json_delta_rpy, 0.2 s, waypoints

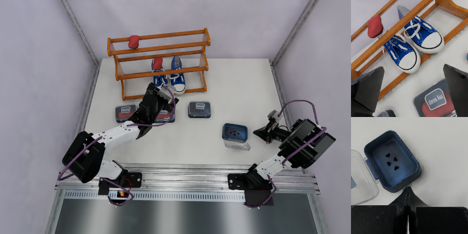R 231 -353 65, 55 73 -41, 74 -65 -16, 0. L 377 103 189, 92 -34 -17, -38 -85 -37, 94. Camera -163 29 960, 47 2 -88, 2 -100 -1

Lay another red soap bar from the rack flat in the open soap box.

{"right": {"position": {"x": 0.2, "y": 0.0, "z": 0.0}, "rotation": {"roll": 0.1, "pitch": 0.0, "yaw": -0.1}}, "left": {"position": {"x": 32.2, "y": 28.5, "z": 23.1}, "rotation": {"roll": -8.2, "pitch": 5.2, "yaw": 7.8}, "grip": 0.80}}
